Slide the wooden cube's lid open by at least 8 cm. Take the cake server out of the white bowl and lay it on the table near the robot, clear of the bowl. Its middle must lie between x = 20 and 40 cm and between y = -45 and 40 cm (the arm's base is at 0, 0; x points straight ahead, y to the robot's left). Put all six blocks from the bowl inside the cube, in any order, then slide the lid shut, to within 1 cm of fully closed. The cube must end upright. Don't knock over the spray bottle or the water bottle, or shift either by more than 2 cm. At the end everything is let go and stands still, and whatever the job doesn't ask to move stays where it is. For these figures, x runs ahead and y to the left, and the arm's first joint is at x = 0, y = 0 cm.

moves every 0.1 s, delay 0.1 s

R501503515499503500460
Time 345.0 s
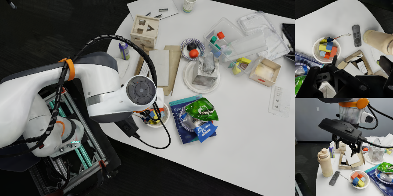C574 R488690299487598515429480568087e384598256

R503507529498507500460
R504510543497510500460
R505513551497511500460
R506514552497512500460
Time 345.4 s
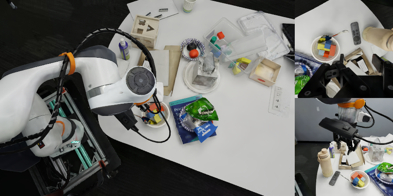C574 R488691307488598514434482573053e387597258

R505511539498510500460
R506510538499510500460
R508508540499511500468
R509508546499512500478
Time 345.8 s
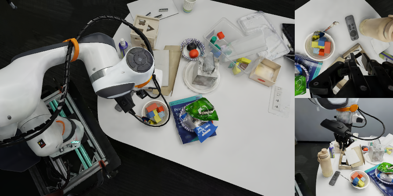C574 R489696319489599512440484579011e392595263

R508506538499510500488
R509507540499510501500
R510507543498511501500
R510508548498513500500
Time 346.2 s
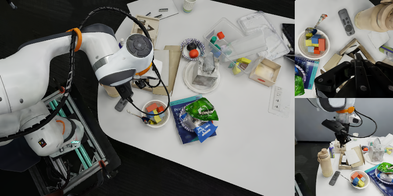C574 R490698330490599511448486584000e396594267

R509506540499510500500
R508508542499510500500
R509508544499511501500
R510508549499512500500
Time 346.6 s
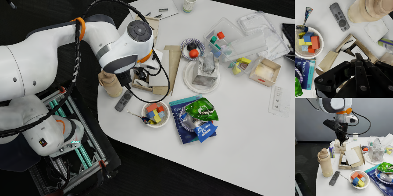C574 R491701341492599509456488589000e402594273

R509507541499510501500
R508508543499510501500
R509509545499511501500
R510509550499513500500
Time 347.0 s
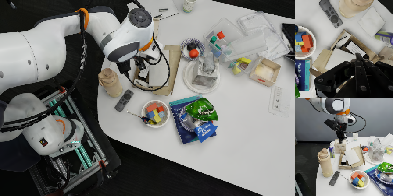C574 R492703352492599508464490593000e408594279

R508507541499510500500
R508508543499510500500
R509509544498511500500
R510509549498512499500
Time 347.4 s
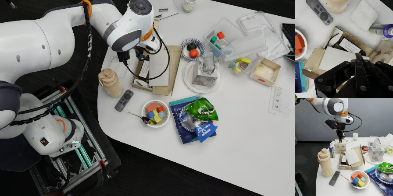C574 R493706364493600507473491596000e414595286

R509508540498510499500
R510509541498509499500
R512510541497510499500
R513510546497511498500
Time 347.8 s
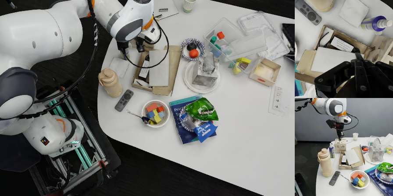C574 R493708376494600507482492598000e419597293

R511509538497509498500
R511510541497509498500
R511510543497510498500
R512510547497512498500
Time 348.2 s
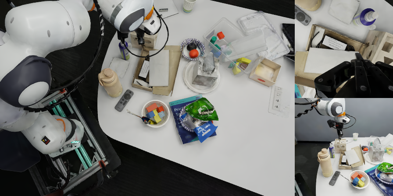C574 R495711387495600505491494599000e425600300

R510508539497509499500
R510509540497510499500
R510510541497510499500
R510510545496512499500
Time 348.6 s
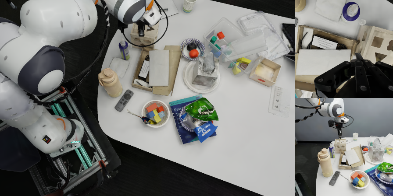C574 R496714399497600505500495600000e429605308

R508508536496509500500
R508508537496509500500
R509508535496509500500
R509507534495509499500
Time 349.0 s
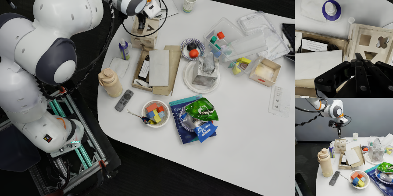C574 R497716411498600504509496599000e433610315

R508507531495509499500
R508506525496507499500
R508505520496506499500
R508503515496505499500
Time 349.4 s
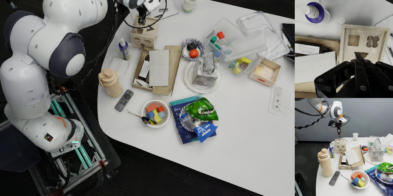C574 R498719419498600503516497599000e435616321

R507502512496505499500
R506501511497504499500
R505501509497504499500
R505501508497504499500
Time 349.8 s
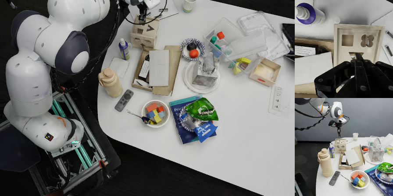C574 R499719423499600503519497598000e437619324

R505501508496504499500
R504501506496503499500
R504501504497502499500
R504500501497502499500
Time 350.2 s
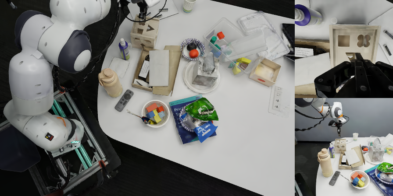C574 R499720426499600502521498598000e437621326

R504500499497501499500
R503499498497501499500
R503499498497501500500
R502499498
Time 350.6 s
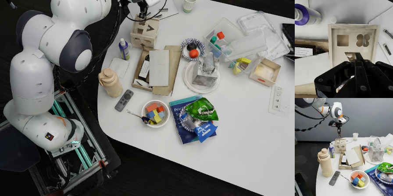C574 R500720426499600501521499598000e437622327

hold
hold
hold
hold
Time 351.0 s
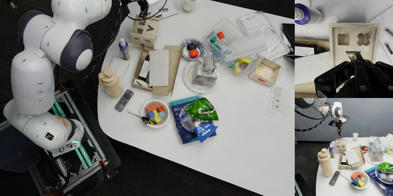C574 R500720425499600500522500598000e438622328

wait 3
R492509502
R484519503
R478529504
R477534504
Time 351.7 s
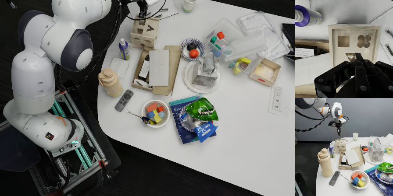C574 R497723426499600498522502598000e437623329

R480533504
R485527502
R491522500
R496517499
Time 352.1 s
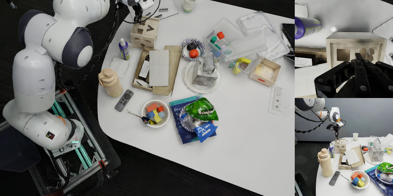C574 R492732428498600498522503598000e437625331

R499515499502501498500
R500513499502501498500
R500513499
R499512499
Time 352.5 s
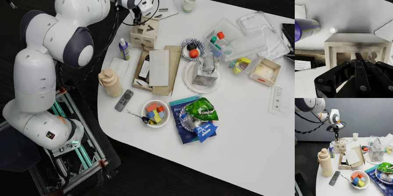C574 R491735427499600497522503597000e437626332

R499512499
R499511499
R500508499
R500506499
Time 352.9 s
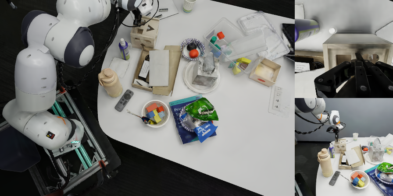C574 R491738427499600497522503597000e437627332

R500503499
R499503499
R499503499
R499503499
R498503498
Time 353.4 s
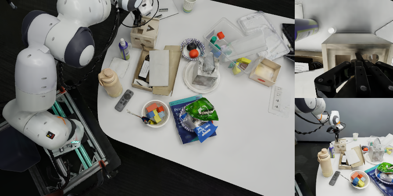C574 R492738428499600499523502597000e437627332

R498503497
R497503496
R497503496
R497503496
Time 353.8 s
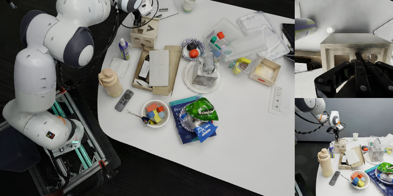C574 R492738428500600500523500597000e437626332

R498503496
R498503496
R498503497
R498503497
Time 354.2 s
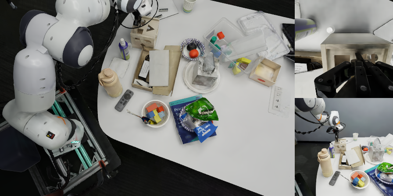C574 R492738428501600501523499597000e437626331

R499505498
R501506499
R504507499
R508507499
R518507496
R527507494
R535507493
R539507494
R541507496499498502500
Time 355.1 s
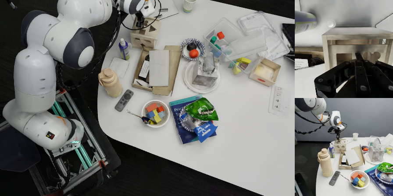C574 R498738425502600500524499597000e438626331

R541507497499497503500
R530508500499497503500
R527508501499498503500
R523508502499498504500
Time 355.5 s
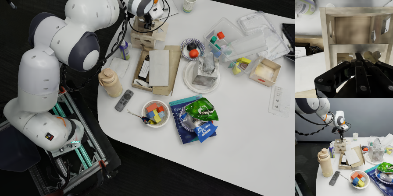C574 R508738423503600501524499597000e442629331

R522508502499498504500
R518508503499498504500
R517508503499498504500
R515508504499498504500
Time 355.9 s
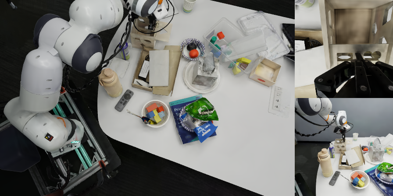C574 R513738422503600500524499597000e444631331

R514508504500498504500
R514508504500498504500
R514508504500498504500
R514508504500498504500
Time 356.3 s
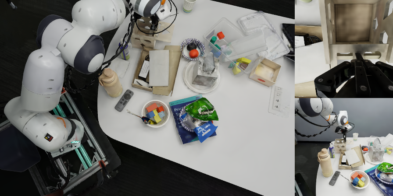C574 R516738421503600500524500597000e445632331

R511508505500498504500
R508508505500498504500
R506508506500498504500
R504508506500498504500
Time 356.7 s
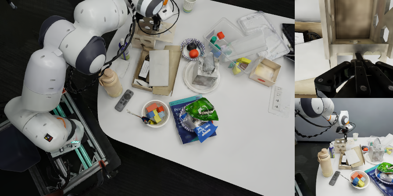C574 R518738420503600500524500597000e446633331

R504508507500498504500
R504508507500498504500
R503508507500498504500
R503508507500498504500
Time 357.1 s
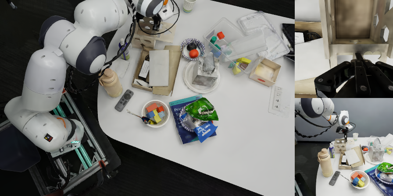C574 R518738420503600499523500597000e446633331

R503508507500498504500
R503508507500498504500
R503508507500499504500
R503508507501499503500
R503508507501499503500
R503508507501499503500
R503494506501499503500
R503479506501499503500
R500466492501497503500
R496452478501496503500
R492454464501495504535
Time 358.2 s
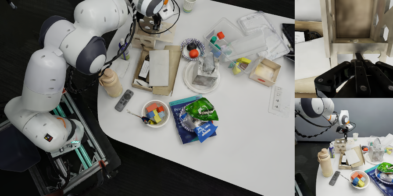C574 R519735419503600499523500597000e445630329

R486462453501494504535
R482473447501494504531
R484481461501495504521
R484485463502495503512
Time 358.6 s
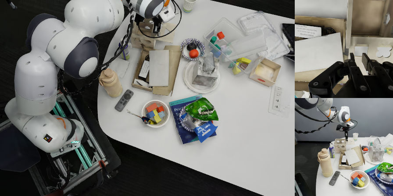C574 R516729406501600497519503598032e442621323

R485486464503495502500
R486486460504494502500
R489485469504495501500
R490483467504495501500
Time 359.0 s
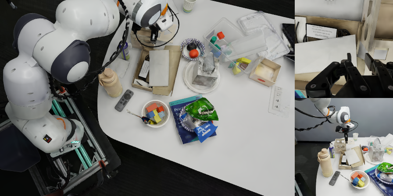C574 R513729394501600496515504599034e439614316

R489482466504495501500
R488482461504494501500
R491482472504495501500
R491482470505495501500
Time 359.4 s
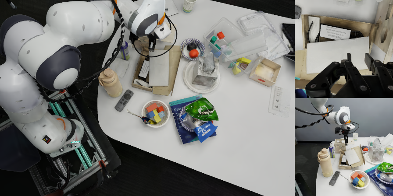C574 R510728382500600496512504599034e435608309

R491482468505495501500
R490482463505495501500
R494483473504496500500
R493482472504496500500
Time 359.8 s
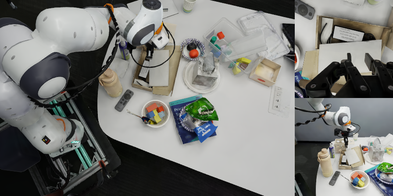C574 R506728371499600496509504600034e431603303

R493482471504495500500
R493482465504494500500
R497482474504495500500
R497481472505495499500
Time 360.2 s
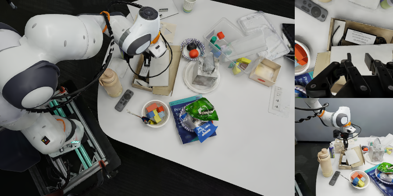C574 R503727360499600496505504600034e426600297

R496481470505495499500
R494482464504494499500
R497482474504495499500
R498482472502495500500
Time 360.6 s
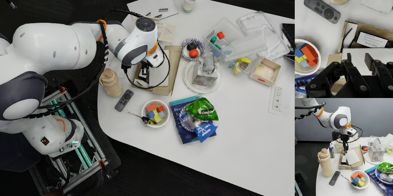C574 R500727349498600496502504600034e422597291

R498482470501495501500
R498483464499494502500
R501483472499495502500
R500484468496495504500
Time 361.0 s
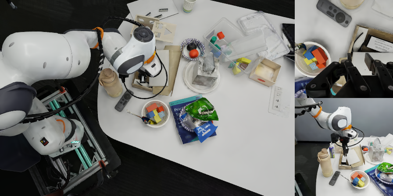C574 R497727339496600495499505600034e418596286

R499484465492494507500
R499485462490494508500
R499487458487494511500
R500488456485494513500
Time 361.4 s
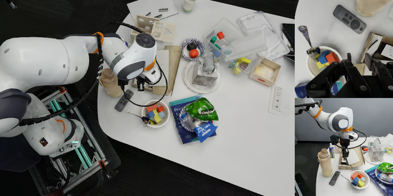C574 R493728327488598485495514599034e417595284

R505486470489495510500
R510487474488495511500
R511490475486495512500
R514491482488496510500
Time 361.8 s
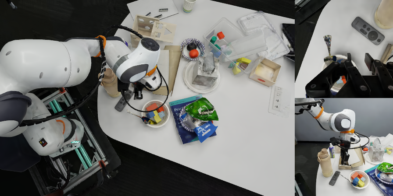C574 R488727315478593472489526596034e419596284

R516493483488497511500
R516493484488497511500
R516492484489497511500
R518491490491497508500
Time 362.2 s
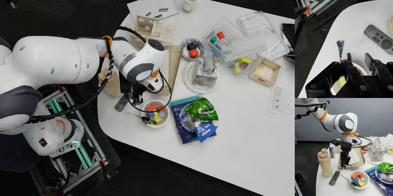C574 R486729309469587461484536592034e423597288

R518491492493497507500
R517490494494498507500
R517489495494498507500
R517489495495498506500
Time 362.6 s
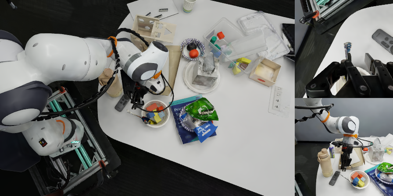C574 R485730305465582454480541589034e427599291

R518489495495498506500
R517489495495498506500
R517489497496498505500
R518489501498499504500
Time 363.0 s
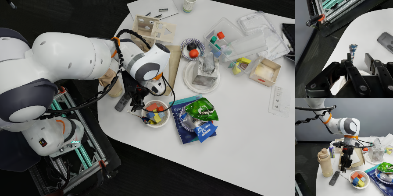C574 R485730302462578450478545587034e429600292

R518489503499499503500
R519488504
R519487505
R518487505
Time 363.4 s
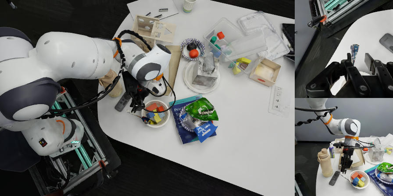C574 R485730301461577449477545586034e431600293

R518487505
R518489506
R516492507
R512494507
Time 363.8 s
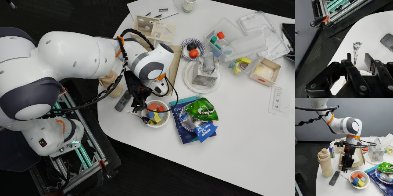C574 R488728301460576449476545586034e432601294

R506497506
R502499504
R499500502
R498500501
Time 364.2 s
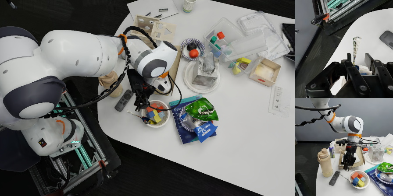C574 R490727302460576448475545586034e433602294

R498500500
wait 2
R498500500
R498500500
R498500500
R498500500
R498500500
R494507496
R490514492500499500500
R491514492
R492517491
R495518491
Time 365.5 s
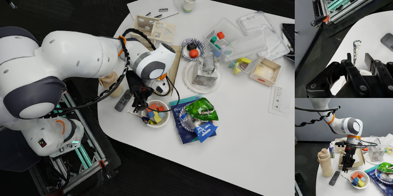C574 R487730301459575448474545585034e433602294

R496518490501499497500
R497516490501499497500
R499514491500499497500
R500512491500498497500
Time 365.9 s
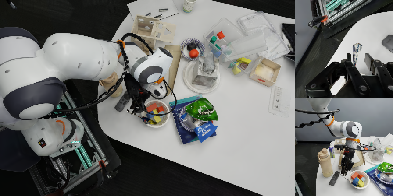C574 R484734299458575449474544586034e433602294

R501512491500498497500
R502512491500498497500
R502512490500498497500
R503510492499498497500
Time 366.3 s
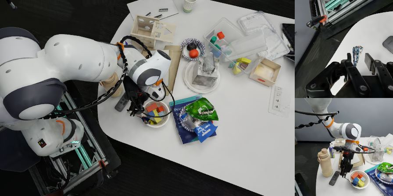C574 R483736297458575449474544586034e433602294

R504507493499498497500
R505506495499499497500
R506505496500499497500
R507505496500499497500
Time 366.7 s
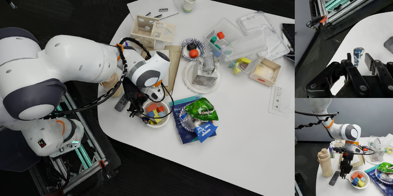C574 R482736297458575449474544586034e433602294

R507505496500499497500
R505504496499499497500
R503503497
R501502499
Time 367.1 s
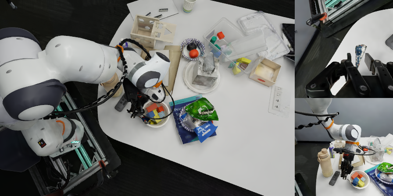C574 R484737296460576448475545586034e433602294

hold
hold
hold
hold
hold
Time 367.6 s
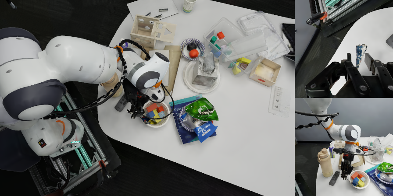C574 R484738296461576448475545585034e433602294

hold
hold
hold
R500500500500500500465
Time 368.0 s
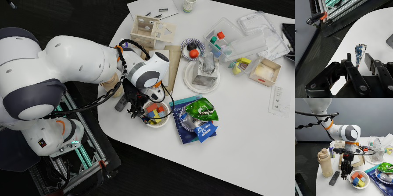C574 R484738296461576448475546585034e433602294

R500500500500500500465
R500500500500500500469
R500500500500500500480
R500500500500500500486
